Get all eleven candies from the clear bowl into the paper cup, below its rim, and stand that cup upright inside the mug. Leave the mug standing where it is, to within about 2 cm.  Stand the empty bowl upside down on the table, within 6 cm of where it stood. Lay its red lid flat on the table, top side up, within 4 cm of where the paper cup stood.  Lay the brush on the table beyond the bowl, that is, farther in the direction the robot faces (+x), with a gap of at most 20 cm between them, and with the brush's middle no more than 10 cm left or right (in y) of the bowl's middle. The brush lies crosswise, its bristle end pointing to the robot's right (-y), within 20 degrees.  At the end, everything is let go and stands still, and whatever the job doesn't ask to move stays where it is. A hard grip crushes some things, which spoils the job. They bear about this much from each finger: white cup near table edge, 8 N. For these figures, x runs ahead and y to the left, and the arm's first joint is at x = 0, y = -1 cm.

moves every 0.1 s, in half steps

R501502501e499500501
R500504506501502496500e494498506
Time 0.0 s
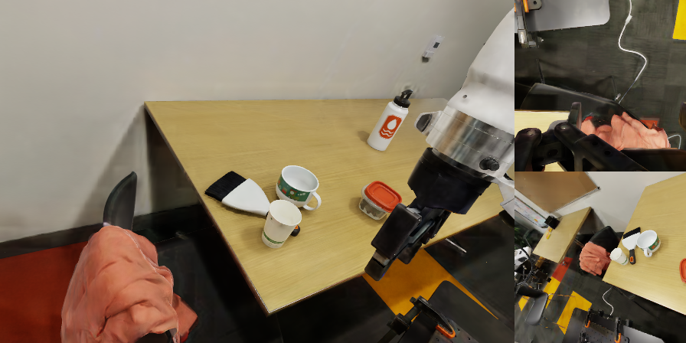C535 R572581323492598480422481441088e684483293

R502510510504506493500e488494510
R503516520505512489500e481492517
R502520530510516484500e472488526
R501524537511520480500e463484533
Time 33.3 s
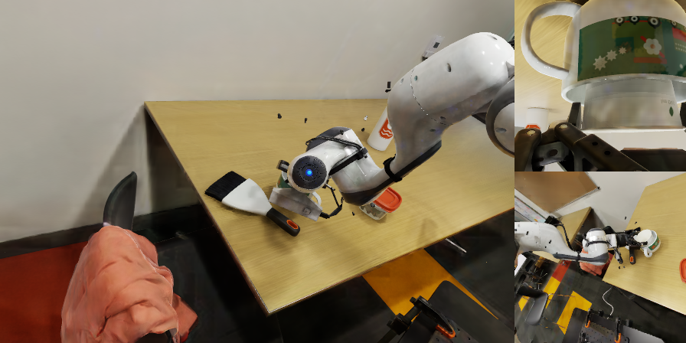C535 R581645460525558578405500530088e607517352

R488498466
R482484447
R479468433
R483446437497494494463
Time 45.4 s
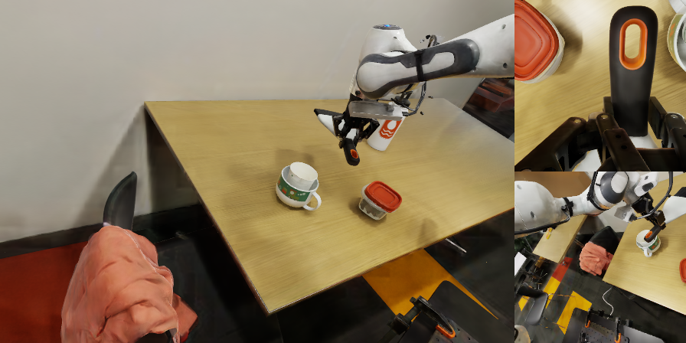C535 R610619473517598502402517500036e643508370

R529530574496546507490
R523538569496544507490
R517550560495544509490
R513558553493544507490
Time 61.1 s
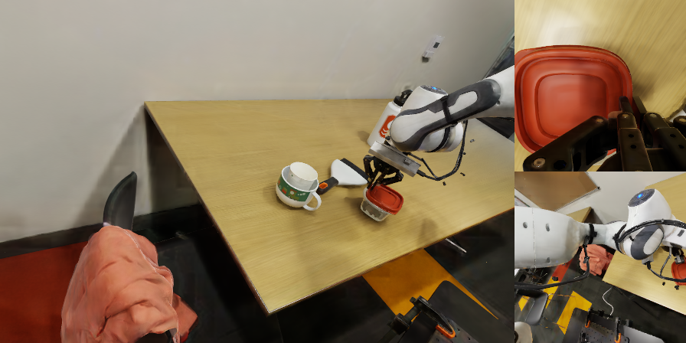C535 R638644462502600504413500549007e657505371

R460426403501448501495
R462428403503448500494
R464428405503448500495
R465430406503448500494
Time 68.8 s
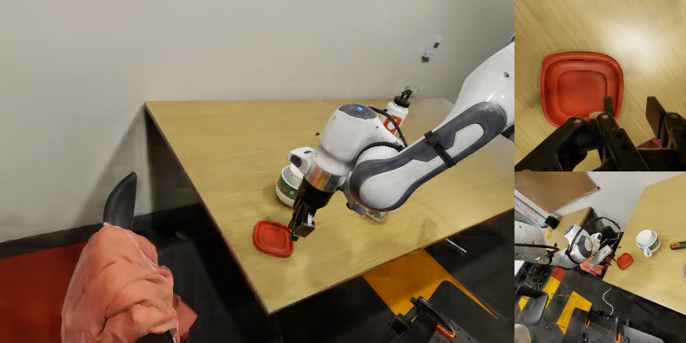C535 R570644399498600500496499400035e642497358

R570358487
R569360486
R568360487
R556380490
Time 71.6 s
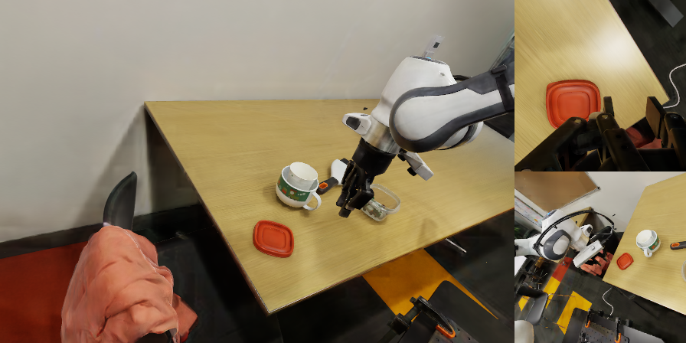C535 R589618395495599487491487401035e651482329

R535548489462516522500e511516561
R532550487460516528500e509518566
R527550484460518531500e506522569
R522550488461520535500e504524571
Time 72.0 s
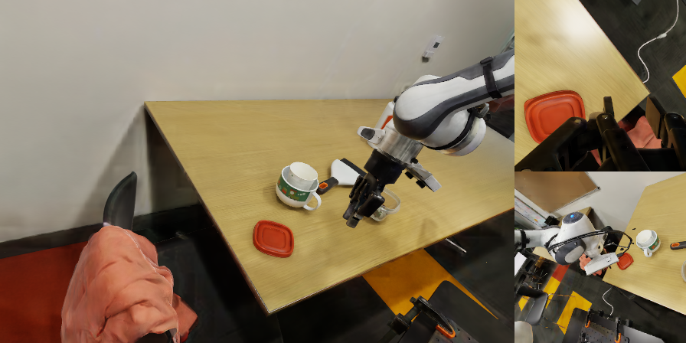C535 R595624393479593469486465407035e653483337

R521550495464524540500e502528574
R521550507470526543500e500532575
R524550518476530546500e500534575
R528550532484534546500e497536575
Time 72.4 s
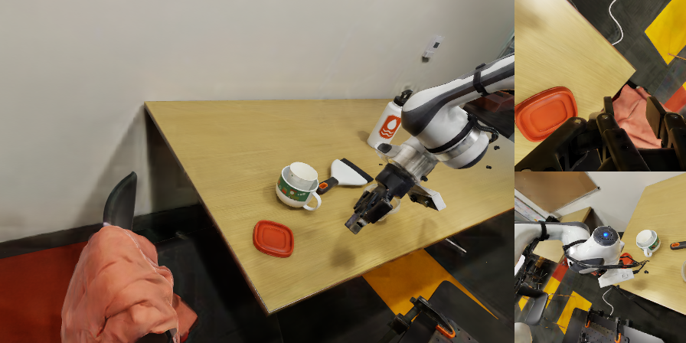C535 R598628393452578461484448416035e654487345

R532550547492538543500e495538572
R541550564501540540500e490540568
R553550578511542535500e487542565
R567550592521544531500e484542563
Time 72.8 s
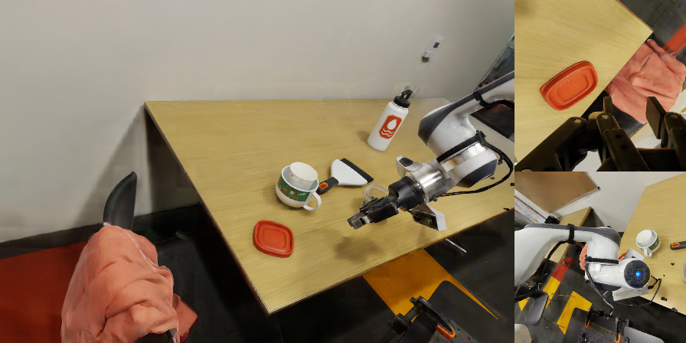C535 R603632404427563476479445419035e654491354

R583550601527546523500e482542557
R599550608534544516500e480542553
R613546611538544506500e478540549
R623542609541542500500e477538544
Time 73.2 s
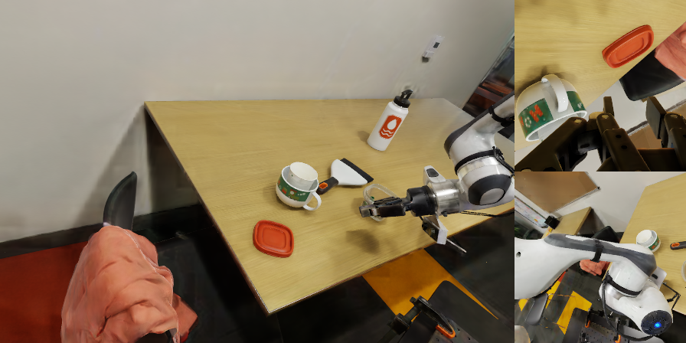C535 R617635422417555509464458417035e654496360

R630536605542538493500e474536539
R634528597542534488500e474534536
R632524587541532481500e474532530
R626518576536528479500e472528526
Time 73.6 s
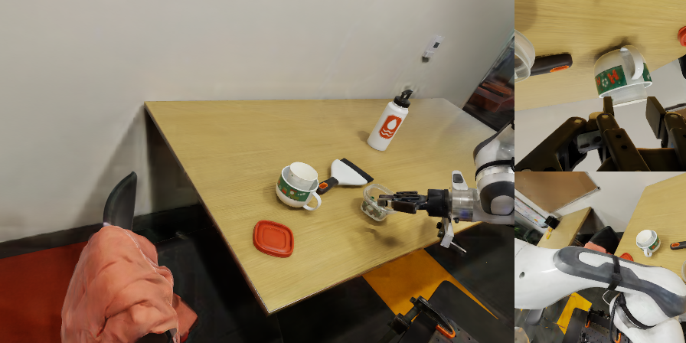C535 R636635439422550539446480418035e652499364

R615516560532524478500e474526522
R599514544525518480500e475524520
R580516529517514480500e476520516
R555520514508508483500e479516513
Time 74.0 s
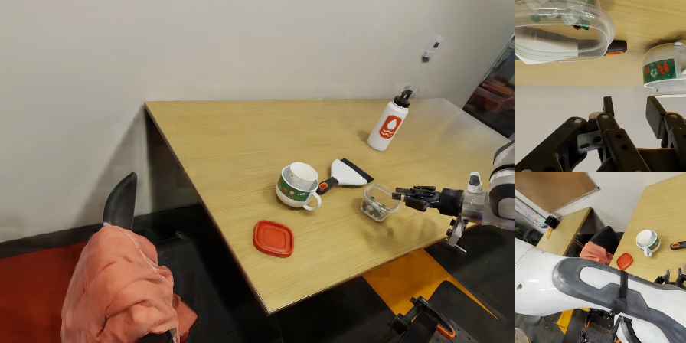C535 R649632449431547555437497423035e651501366

R533524501501504487500e482514510
R520526491497500492500
R514528488494500492500
R514528486494500492500
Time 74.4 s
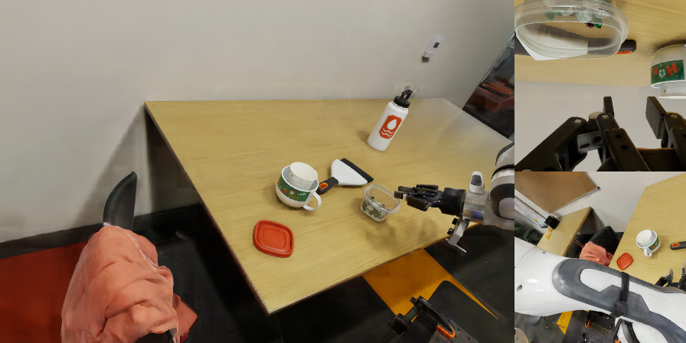C535 R651632450432546557436500423035e650502366

R514526486494500492500
R514526486493500493500
R512524487493500493500
R508518488494500494500
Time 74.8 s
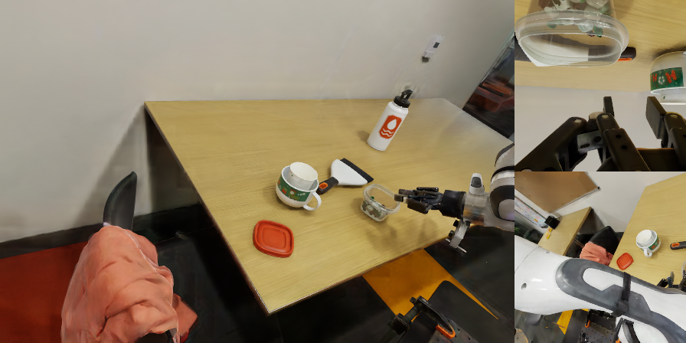C535 R652635449433549556436501423035e649502367

R504510493
R501504496
hold
hold
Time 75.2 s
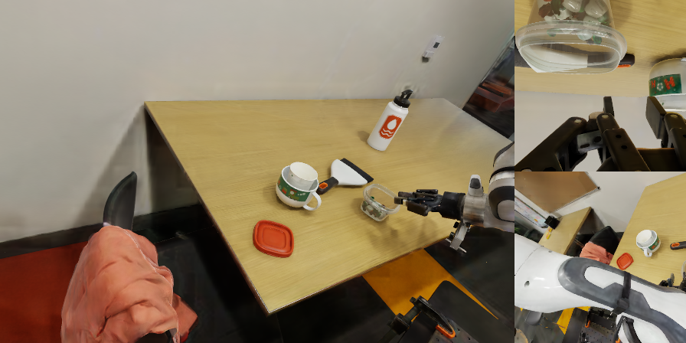C535 R653636448434550555436501423035e648503367

R500496500
R500494500
R500494500
R500494500
R499494499
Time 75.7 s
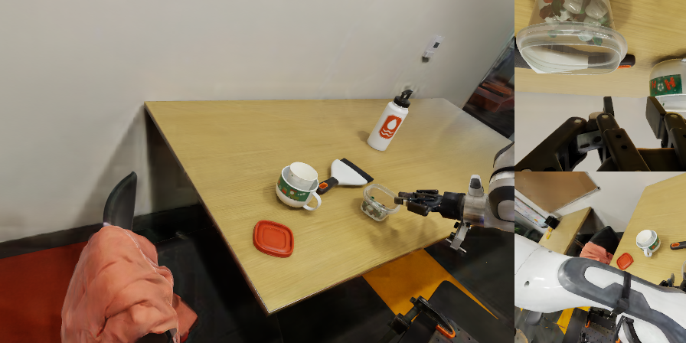C535 R653636448434551555436500423035e648503367

R499494499
R499496499
R499496499
hold
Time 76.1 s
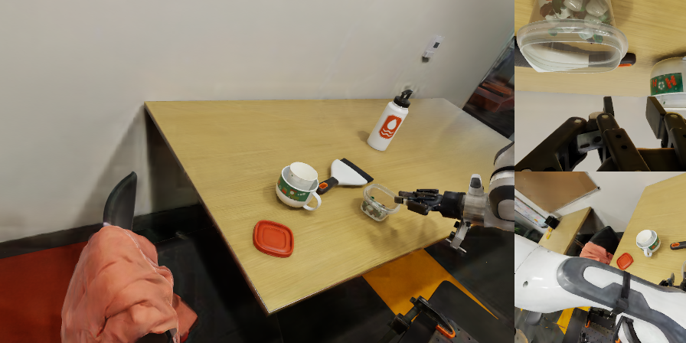C535 R653636448434550556436500423035e648503367

hold
hold
R498500496
hold
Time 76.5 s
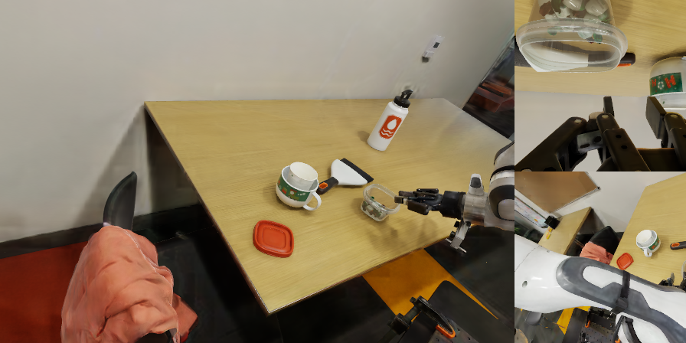C535 R653635448434550555436500423035e649503367

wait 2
R497512503
R492524509
R482548519
R477566530
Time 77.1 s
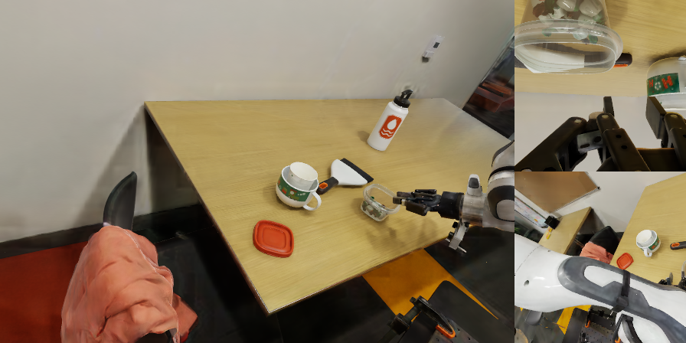C535 R651637448433550555436499423035e648503368

R482566533e459568549
R482568539e452574551
R482564539
R481558537
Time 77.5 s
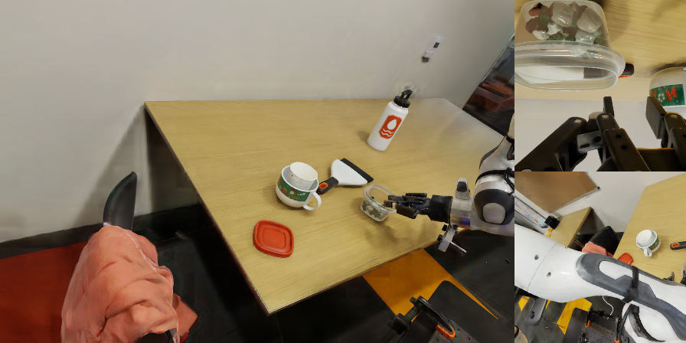C535 R648643450434551554436499423035e644509371

R482552536
R485544533e454562531
R489536529e454556525
R491534524
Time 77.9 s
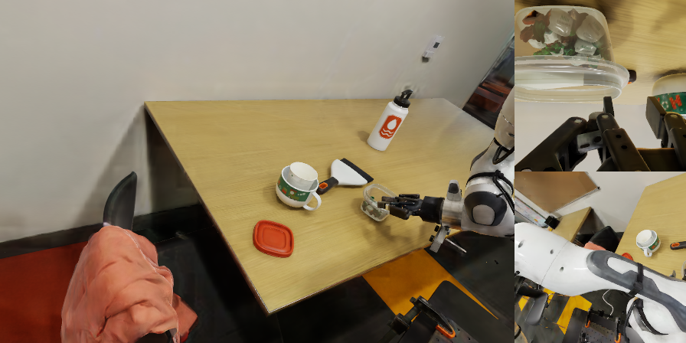C535 R646647453434551554436499423035e641513374

R492532523
R493530524
R494530527e455554518
R495528526e452556515
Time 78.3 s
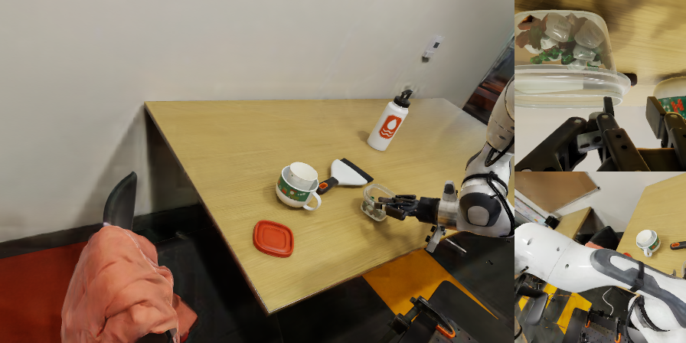C535 R645649454434551555436499423035e638516375

R496526521
R498524517
R500520517
R502516518
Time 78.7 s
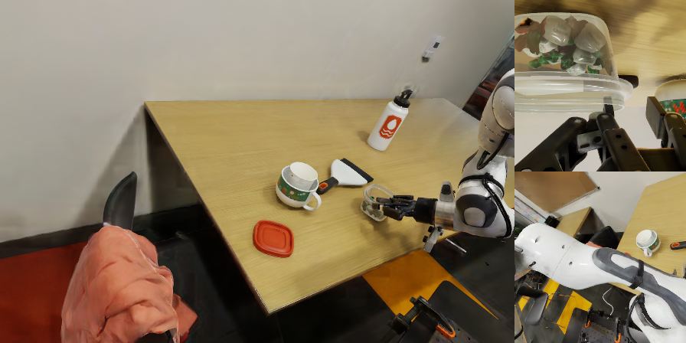C535 R644651455434551555436499423035e635519375

R503514514
R502514507
R500510503
R500504500
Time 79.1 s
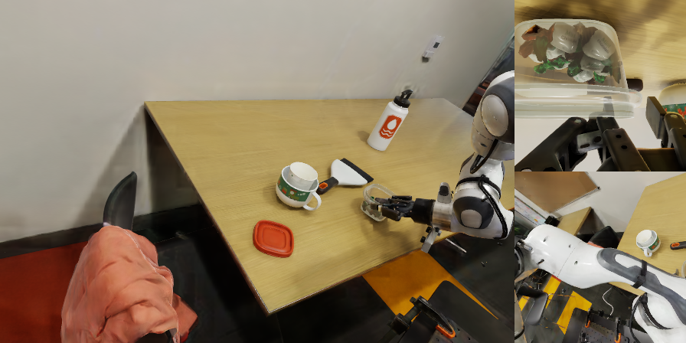C535 R644653456434551555436500423035e633522377

hold
R500496500
R500494500
R499496499
R499496499
R499496499
R499496499
R499496499
R499496499
R499496499501502501466
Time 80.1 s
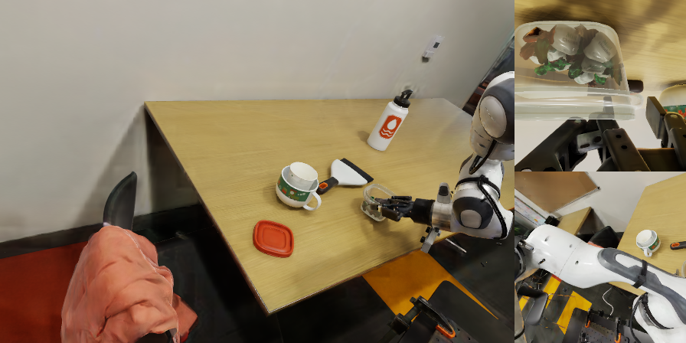C535 R644653456434551555436500423033e633523377

R499496499501502501466
R499496499500502500469
R498496496500500500479
R500498494500500500485
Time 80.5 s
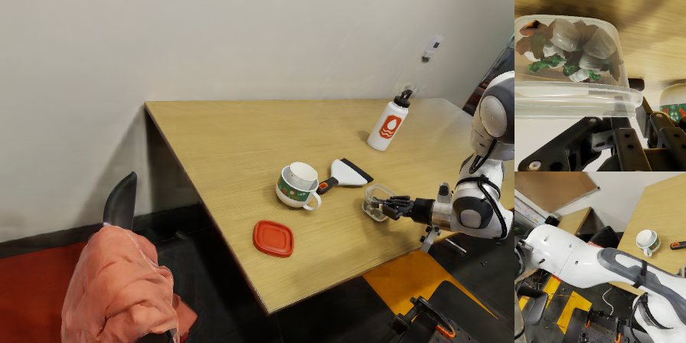C535 R644653457434550556436500423015e633522377

R498498496500500500486
R498500496500500500486
hold
hold
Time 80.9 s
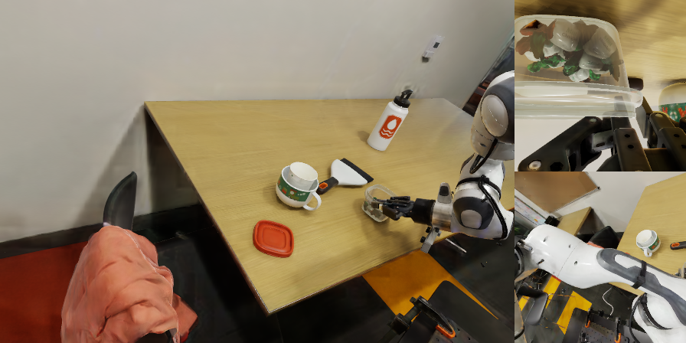C535 R644652456434550556436500423015e633522376

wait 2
R501488501
R501476501
R491448497494498497490
R483422492489496497490e483436448
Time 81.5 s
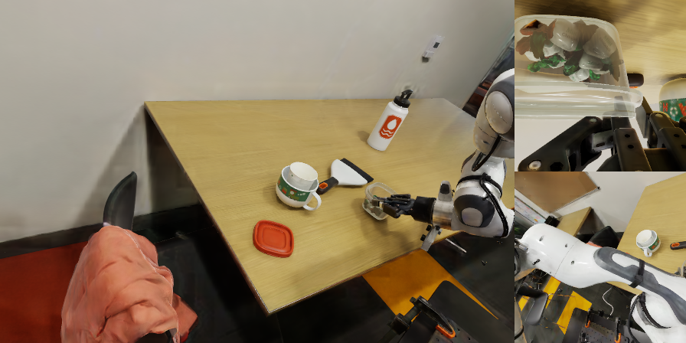C535 R643649457434550556436500423015e633519374

R464394482477494495490e480408420
R446376476469492492490
R431372470462492491490
R426370468460492492490
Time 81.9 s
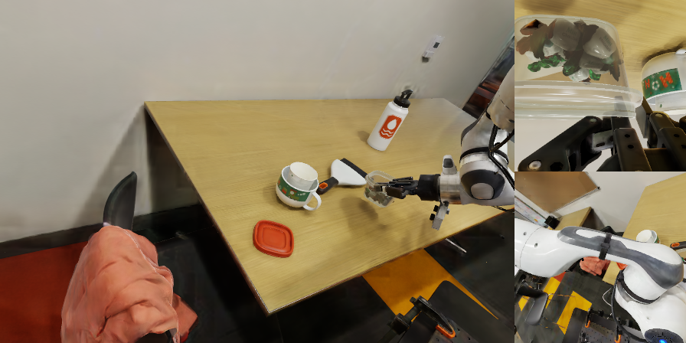C535 R635634454434560544439491421015e631506362

R427382466462494494490
R430392466463494492490
R431408465463494492490
R430420466463494492490
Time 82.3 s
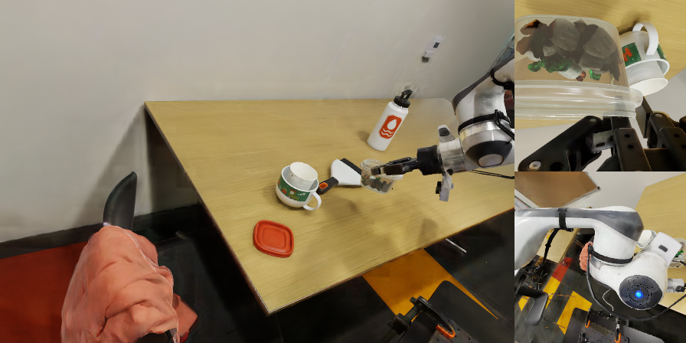C535 R623619449434570529442477422015e633494349

R426434471466496492490
R424444475467496491490
R422458481469496489490
R419470483469494489490
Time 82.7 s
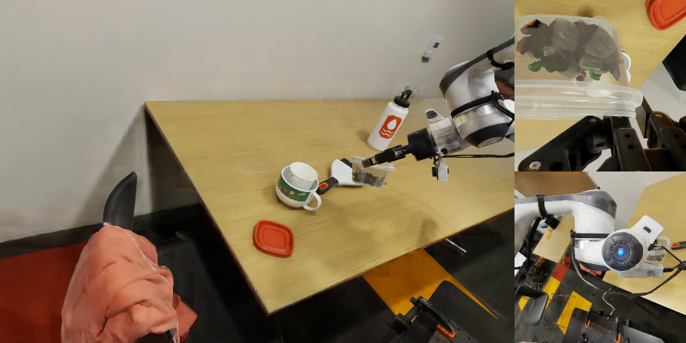C535 R611612443435574514444465425015e635490342

R419480483470494488490
R416488484467494488490
R415496482467494488490
R413506484466492487490
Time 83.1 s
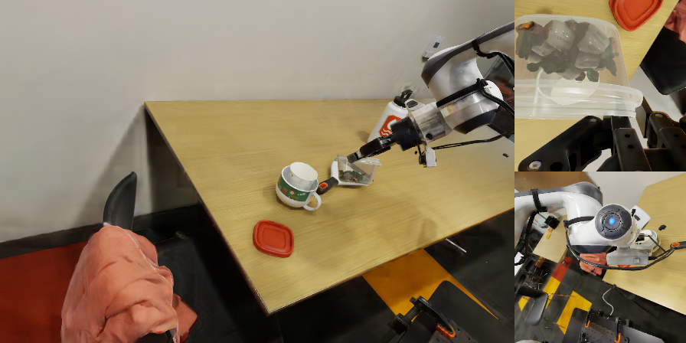C535 R597609438435576501446455429015e632491341

R416518484467492485490
R422526486469492484490
R445526494476494482490
R456528497477494484490
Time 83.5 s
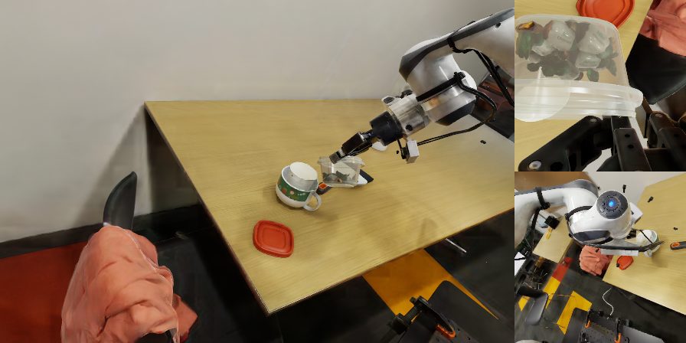C535 R585611435437577489447448433015e627494342

R465528499478494485490
R467526499480496486490
R473526502483496486490
R479524502484496488490
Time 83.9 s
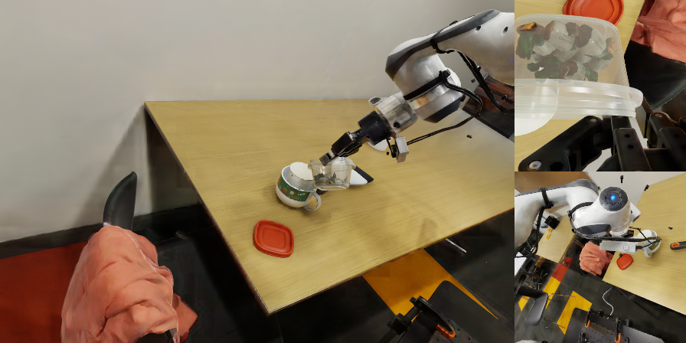C535 R580613433439578483447445436015e622497343

R483522503487496488490
R486520503487496488490
R486520503488496489490
R487520502487496490490
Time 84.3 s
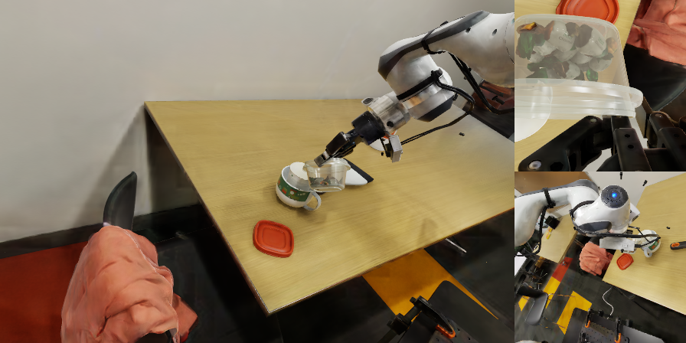C535 R577614432440578480447443437015e620499344

R487520502487496490490
R493518504488496489490
R497516506491498489490
R502514507493498490490
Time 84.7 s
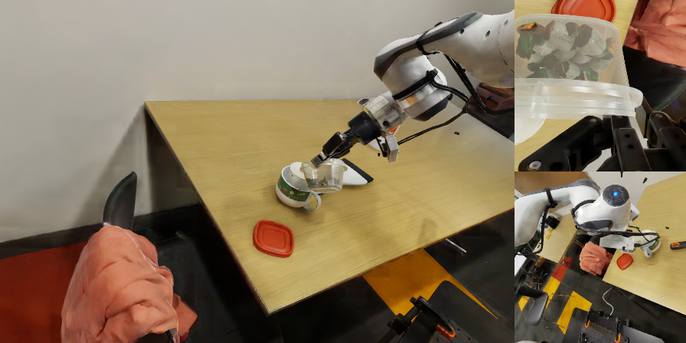C535 R575615432441577478447442438015e619500345

R503512506493498490490
R503512506493498490490
R502512504493498490490
R502512504494498492490
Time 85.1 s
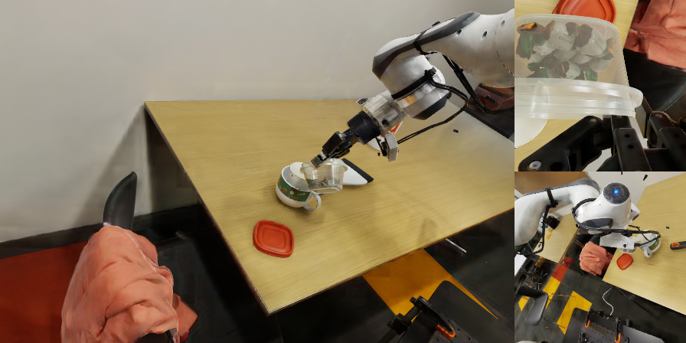C535 R575615432442578477446442439015e619501346

R502510504496498493490
R502508504
hold
hold
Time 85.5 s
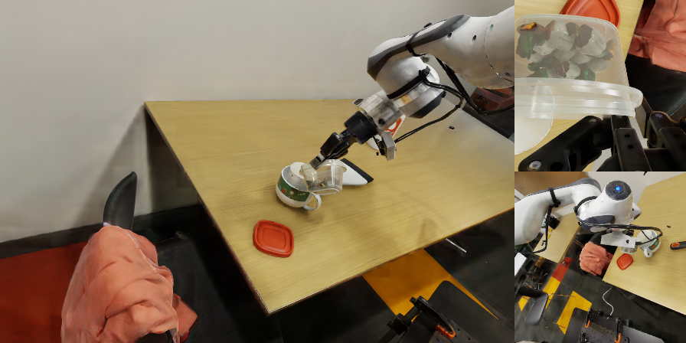C535 R576617433445579475445443439015e617503347

R500496497
R500494497
R500494497
R500494497
R500494497
R500494497
R500494497
R493492502496506502490
R489490506490512502490
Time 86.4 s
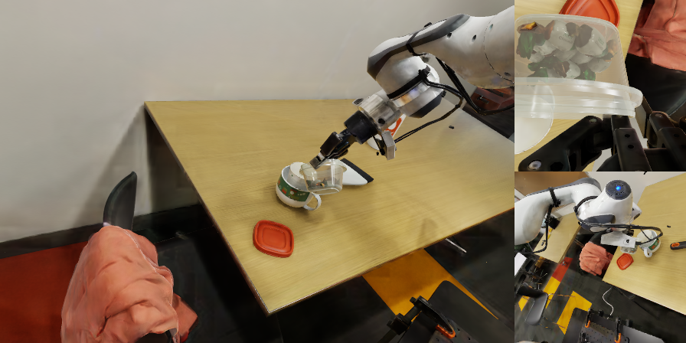C535 R575617433445579475444442441015e617503347

R481486517480522503490
R471484528472530503490
R464486538468536505490
R460492545466538504490
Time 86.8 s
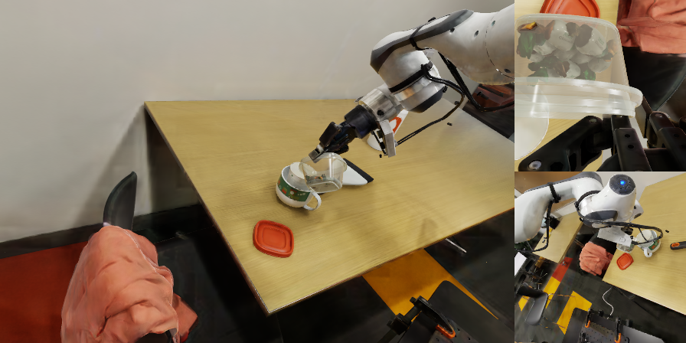C535 R573612435440575472438434457015e618504349

R463502548466536504490
R464510549466534504490
R467516549468532502490
R473518549468530502490
